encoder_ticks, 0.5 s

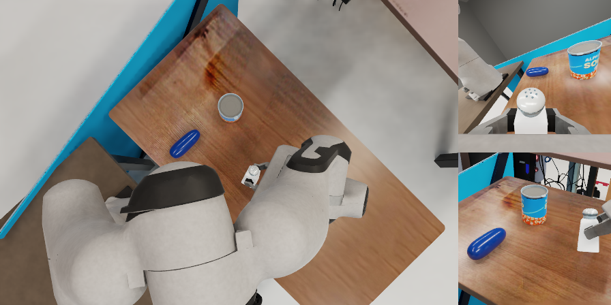R joints -32 30 0 -126 21 101 -97, 332 -126 87, -47 70 -54, 87 28 -40, 33. Camera 295 -78 1015, 3 4 -100, 74 -68 0
1689,2389,2047,612,2283,3193,942,33

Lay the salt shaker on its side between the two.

1750,2302,2016,518,2289,3274,1228,28
